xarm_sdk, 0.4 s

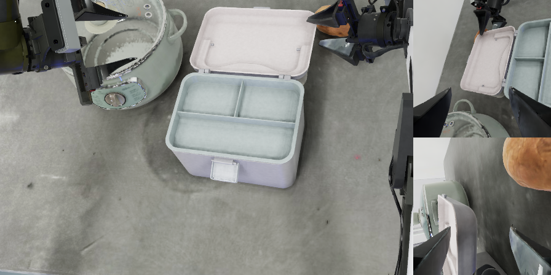R 581 -157 84, 27 90 -35, -15 -32 -94, 60. L 405 104 306, 53 -63 -57, -82 -23 -52, 59. Camera 15 -194 818, 41 26 -88, 14 -96 -22
right.set_servo_cartesian([581.0, -156.8, 83.5, -110.5, 2.7, -17.4])
right.set_gripper_position(581)
left.set_servo_cartesian([404.9, 104.5, 305.8, -137.7, -39.6, -104.8])
left.set_gripper_position(572)

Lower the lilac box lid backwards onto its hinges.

right.set_servo_cartesian([566.8, -197.9, 115.3, -109.4, 2.3, -16.7])
right.set_gripper_position(584)
left.set_servo_cartesian([404.9, 104.3, 305.7, -137.7, -39.6, -104.9])
left.set_gripper_position(576)
